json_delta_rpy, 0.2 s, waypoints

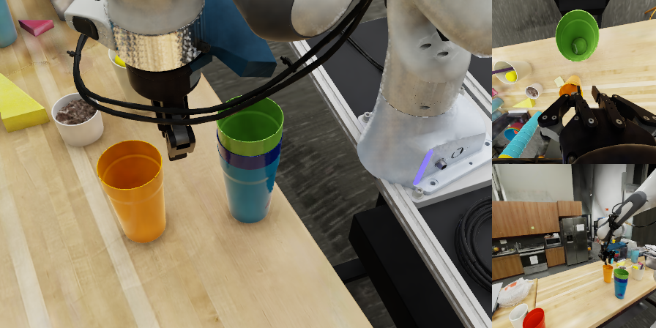R 368 34 225, 0 -10 -99, 2 99 -10, 32. Camera 435 490 732, -21 -60 -77, -94 33 0

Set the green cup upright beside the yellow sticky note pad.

{"arm": {"position": {"x": -56.2, "y": 10.5, "z": 18.4}, "rotation": {"roll": 1.1, "pitch": 0.1, "yaw": 1.0}, "grip": 0.37}}
